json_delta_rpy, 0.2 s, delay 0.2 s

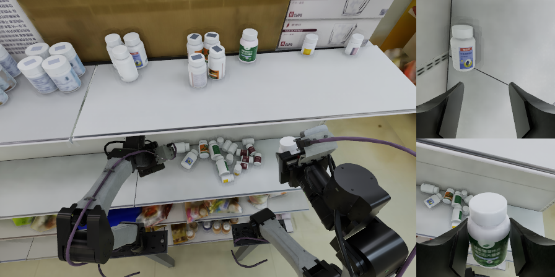R 95 -241 457, 98 12 -18, 15 -97 19, 49. L 291 196 120, 45 -20 -87, -88 -26 -39, 60. Camera -162 -29 911, 57 -4 -82, -8 -100 -1

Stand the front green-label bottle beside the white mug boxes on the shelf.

{"right": {"position": {"x": -0.7, "y": 0.6, "z": 29.3}, "rotation": {"roll": 1.1, "pitch": -3.5, "yaw": -1.2}, "grip": 0.08}, "left": {"position": {"x": 15.4, "y": 3.6, "z": -14.5}, "rotation": {"roll": 1.8, "pitch": 1.2, "yaw": -0.4}, "grip": 0.70}}
